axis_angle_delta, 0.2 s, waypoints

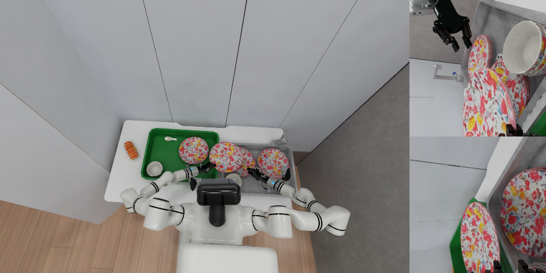R 307 -198 183, 55 70 -44, -28 -34 -90, 26. L 340 13 149, 44 -80 -41, -32 29 -90, 2. Camera -120 48 1435, 46 3 -89, 6 -100 0

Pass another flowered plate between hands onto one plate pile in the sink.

right position: 0.0 0.0 0.0; rotation: -0.07 0.13 -0.99 0.6; gripper: 2.8
left position: -0.5 -2.4 1.3; rotation: 0.12 -0.35 -0.93 5.1; gripper: 0.0
